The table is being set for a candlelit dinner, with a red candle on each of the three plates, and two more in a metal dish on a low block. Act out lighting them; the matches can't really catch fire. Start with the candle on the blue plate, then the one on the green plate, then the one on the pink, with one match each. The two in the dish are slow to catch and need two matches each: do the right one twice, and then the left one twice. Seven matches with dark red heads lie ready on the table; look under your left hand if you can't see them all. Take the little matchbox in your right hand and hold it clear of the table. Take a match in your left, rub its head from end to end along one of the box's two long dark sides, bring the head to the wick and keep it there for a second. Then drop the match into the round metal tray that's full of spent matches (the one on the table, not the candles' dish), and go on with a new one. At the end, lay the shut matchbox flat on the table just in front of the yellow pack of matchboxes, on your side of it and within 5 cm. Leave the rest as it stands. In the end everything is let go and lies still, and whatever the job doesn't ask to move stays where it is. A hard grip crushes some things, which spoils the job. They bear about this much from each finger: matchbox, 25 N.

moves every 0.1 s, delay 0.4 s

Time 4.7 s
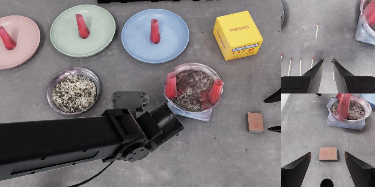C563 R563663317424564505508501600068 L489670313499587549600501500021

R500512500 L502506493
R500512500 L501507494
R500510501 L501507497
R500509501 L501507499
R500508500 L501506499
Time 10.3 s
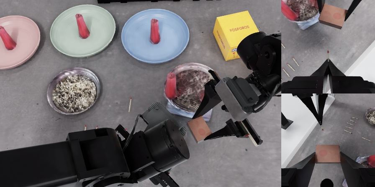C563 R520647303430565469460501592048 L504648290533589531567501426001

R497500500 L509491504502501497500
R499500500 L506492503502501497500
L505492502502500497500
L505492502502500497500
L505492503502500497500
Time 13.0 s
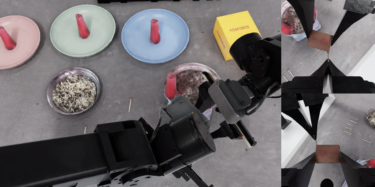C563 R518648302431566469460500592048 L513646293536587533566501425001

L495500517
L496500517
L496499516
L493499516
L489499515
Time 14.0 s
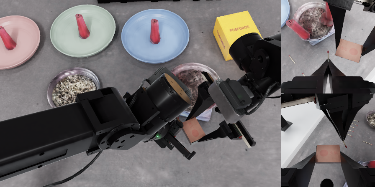C563 R517647302430564469460501592048 L506645307536587534568501426001

R501502501 L491499531
L491502531498500501500
L492503532
L492505532
L491506533
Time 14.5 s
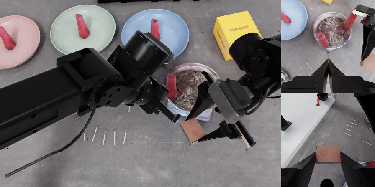C563 R517647302430564469460501591048 L500641323536587535570501428001

L492507532498500500500
L492507532
L493508532
L492509532
L493510531497500499500
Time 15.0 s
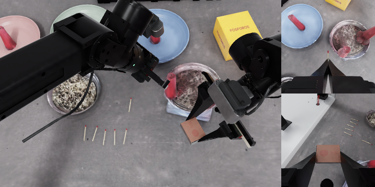C563 R518647302431565469460500591048 L496641341534587536571501429001

L493510531
L495510526
L496511522497500500500
L499510517
L499511515
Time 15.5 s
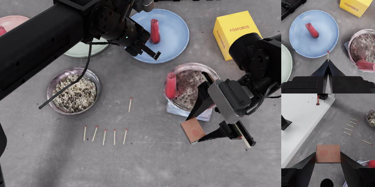C563 R518647302431565469460500591048 L492643358534587537572501431001

L500511511497500499500
L501511509
L502510507
L502511506498499499500
L503511504
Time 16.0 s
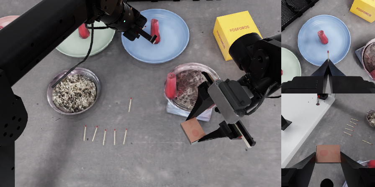C563 R518647302431565469460500591048 L490645369533587537573501432001

L504511505
L505511505
L505511504
L504510503
L504510502
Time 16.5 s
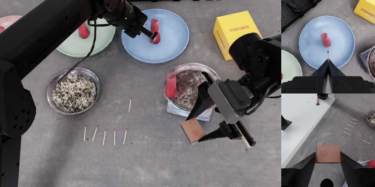C563 R518647302431565469460500591048 L491648373533587537574501432001

L505510503
L505509502
L503508500
L502506499
L502506499
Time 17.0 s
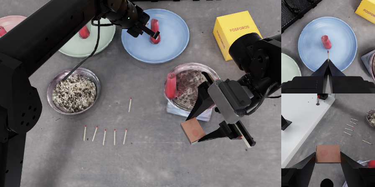C563 R518647302431565469460500591048 L492650375533587537574501432001

L501506499
L502506499
L502505499
L502503499
hold
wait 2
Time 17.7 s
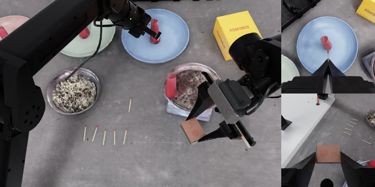C563 R518647302431565469460500591048 L493652376533587536574500433001

hold
L501500504
L502501508
L502503508
L501504507
L500503507
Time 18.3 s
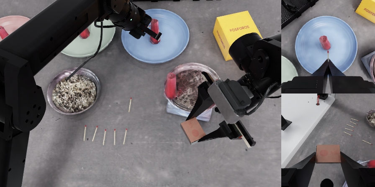C563 R518647302431565469460500591048 L493652376534587536574499433001

L499502507
L498502504
L498503503
L500504504
L499504503
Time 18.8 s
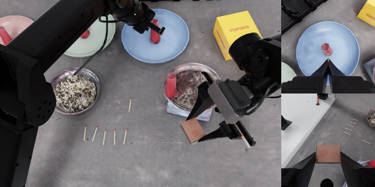C563 R518647302431565469460500591048 L496653380534587536574499433001

L499505502
L500506503
L499505502
L498504500
L498501499
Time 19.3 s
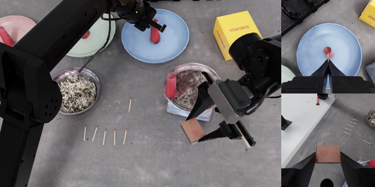C563 R518647302431565469460500591048 L496654382534587536574499433001

L498501499
L498501499
L498501499
L498501499
L498501500
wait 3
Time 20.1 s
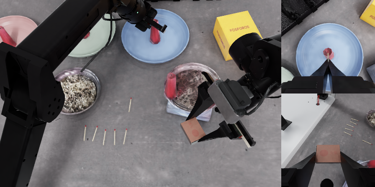C563 R518647302431565469460500591048 L497655383534587536574499433001

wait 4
L498495498500499500500
L497491496500497500500
L491489491500494500500
L486487487501493500500
L481492483502492500500
L477496480502492499500
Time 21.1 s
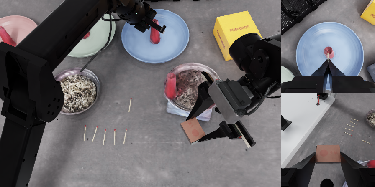C563 R518647302431565469460500591048 L496655382533588535574499433001

L474499480502491499500
L474499481503492499500
L476500480503492499500
L476501480503492499500
L475502480502492500500
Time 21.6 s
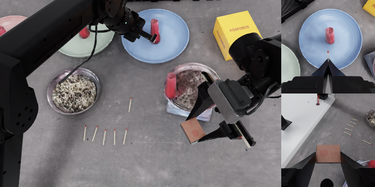C563 R518647302431565469460500591048 L487654372529589536580498440001

L475502480502492500500
L475502479503492500500
L475502479503492499500
L476503481503491499500
L476503482502491499500
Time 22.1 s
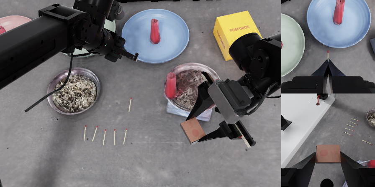C563 R518647302431565469460500591048 L475656360524589540586499449001

L479503484502492500500
L482502487502492500500
L486501490503492500500
L487501492503492500500
L489501494502491500500
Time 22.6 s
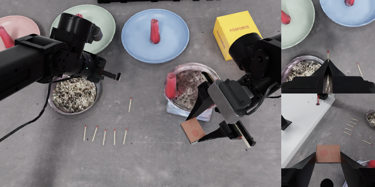C563 R518647302431565469460500591048 L463660349520588542591499460001

L490500495502491500500
L492500496502491499500
L493500497502492499500
L494502498502493500500
L494502498502494500500
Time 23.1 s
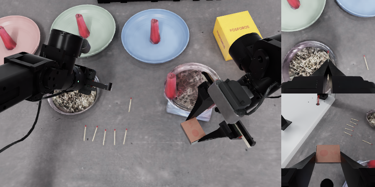C563 R518647302431565469460500591048 L457662343515588545595500470001

L497500500502496500500
L498500501502497500500
L498502501
L498502500
L499503501
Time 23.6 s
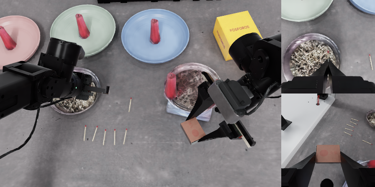C563 R518647302431565469460500591048 L454664341511588546598499479001

L499505502
L499504502
L499501502
L499499502
L499499502
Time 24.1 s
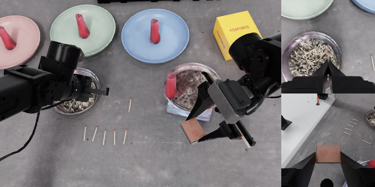C563 R518647302431565469460500591048 L454666340510588546598499480001

hold
hold
hold
hold
hold
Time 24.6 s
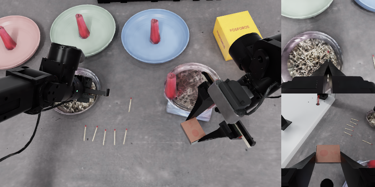C563 R518647302431565469460500591048 L453667341510588547598499480001

L500498500500500500520
L500496500500500500520
L500497495500500500513
L500497490501499500500
L500499482500497500500
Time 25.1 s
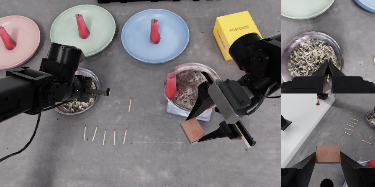C563 R518647302431565469460500591048 L453667341510587548598500481003

L501499478500496500500
L501499472500496500500
L500499466500496500500
L499500468500496500500
L499500472500496500500
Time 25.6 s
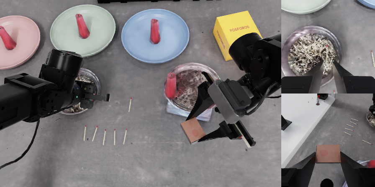C563 R518647302431565469460500591048 L454666336509587548598500482019

L499501477500495500500
L499500480500495500500
L498501483500495501500
L498501485500496501500
L498502488500496501500
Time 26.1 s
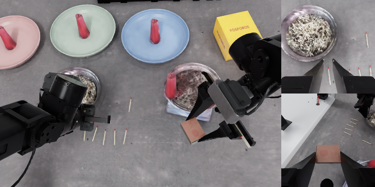C563 R518647302431565469460500591048 L454666322507587549599500487019

L498502490500495500500
L498503492500496500500
L498504493500497500500
L498505495
L499505497
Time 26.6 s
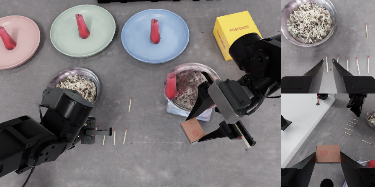C563 R518647302431565469460500591048 L454667315503587549600500493019

L499503499
L499504500
L499505501
L499504501
L499502501
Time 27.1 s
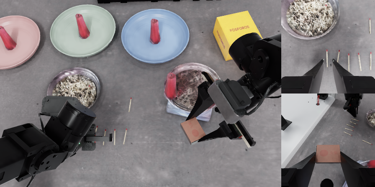C563 R518647302431565469460500591048 L454670312502587549600500496019

hold
hold
hold
hold
L498502501500498501500
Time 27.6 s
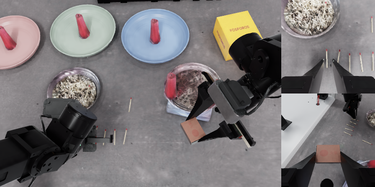C563 R518647302431565469460500591048 L454672312502587549600499496019

L497505501500497501500
L498507501
L500507501
L500505501
L500505501
L500506501
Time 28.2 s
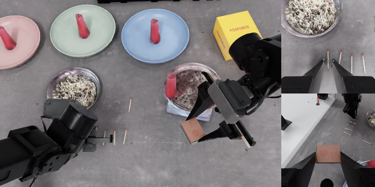C563 R518647302431565469460500591048 L453673312500587549600501498019

L500505501
hold
L499502498
L499502498
L499502498
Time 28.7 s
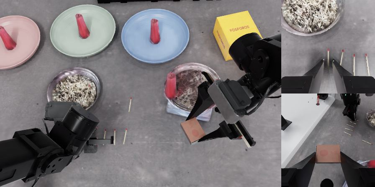C563 R518647302431565469460500591048 L453676312500587550600500499019

L499502498
L499502498
L499501498
L499501498
L499502498499500500481
L499502498499500500481
L499501498499500501492
L500500498
L499496498499502501500
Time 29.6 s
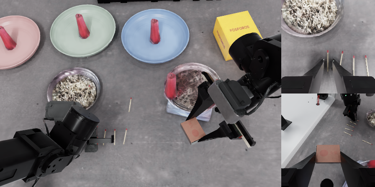C563 R518647302431565469460500591048 L454676313501586550600500499014

L500492498499504500500
L502484499500507500500
L506476502501510499500
L515472499502511499500
L523471495501511499500
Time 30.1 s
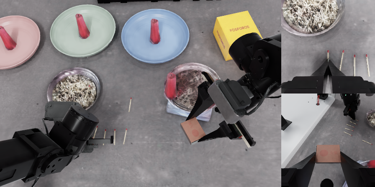C563 R518647302431565469460500591048 L453676312500587549600501499000

L530474491501511499500
L532477489501510499500
L532480488501509499500
L532480489502508499500
L533481489502508499500
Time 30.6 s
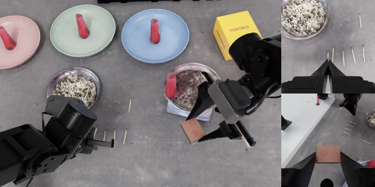C563 R518647302431565469460500591048 L458666309507588547599501483001

L534482489502508499500
L534482489502508499500
L534482489502508498500
L534483489503508498500
L535483489502508498500
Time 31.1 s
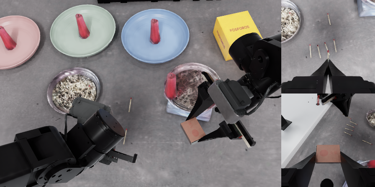C563 R518647302431565469460500591048 L473659302515588544594501467001

L535483490502509498500
L534483490502509498500
L531485491502509498500
L528487493501509499500
L524489495501510499500
